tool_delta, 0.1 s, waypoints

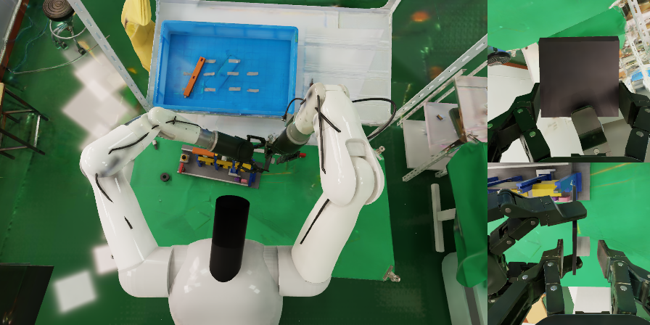R 110 986 323, -20 98 -1, 95 19 -23, 36. L 105 1008 327, 85 52 -11, 29 -29 91, 77. Camera 1347, 1 95 30, 100 -1 0

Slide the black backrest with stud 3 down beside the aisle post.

R501500509501501500501 L500500500501500500459
